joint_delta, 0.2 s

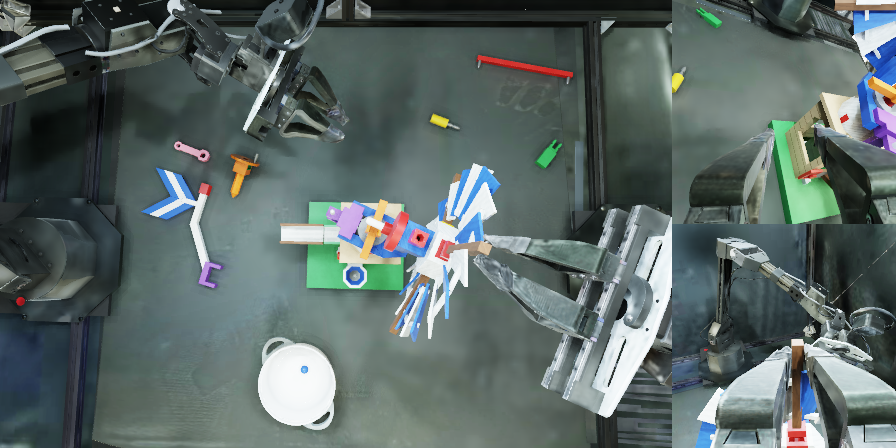R joints 25 -36 46 -105 51 108, 10 -115 384, 39 92 9, 92 -39 -1, 8. L joints 44 15 17 97 -62 -95, 178 6 172, -38 -85 -36, -85 18 49, 28. Camera 2 -4 694, 9 2 -100, 1 -100 -2

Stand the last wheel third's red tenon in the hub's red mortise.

R503506507491511509492 L500500500500500500501
